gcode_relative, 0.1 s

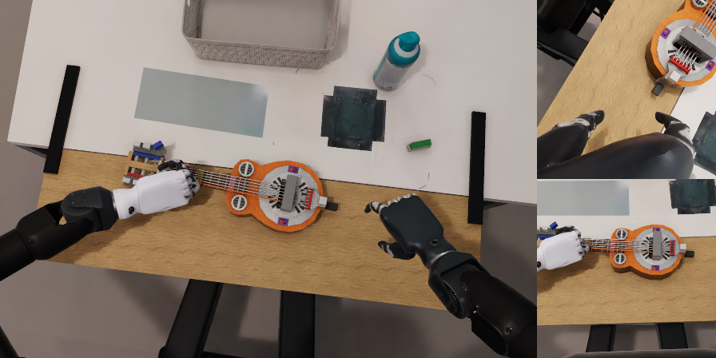R 413 -221 151, -10 34 -93, 86 51 9, 57, tips -17 84 170, -16 161 178, -33 104 137, -39 104 115, -53 104 115. L 476 170 88, 53 -2 -85, -6 -100 -2, 18, tips 42 111 146, 41 158 145, 50 116 106, 63 116 91, 86 113 82. Camera 297 -33 1038, 20 3 -98, 14 -99 0

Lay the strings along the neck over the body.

T1 G91 G1 X0.0 Y0.0 Z0.0 A0.0 B0.0 C0.0 S60.4
T2 G91 G1 X0.1 Y0.8 Z-1.4 A-0.3 B0.1 C0.1 S0.0
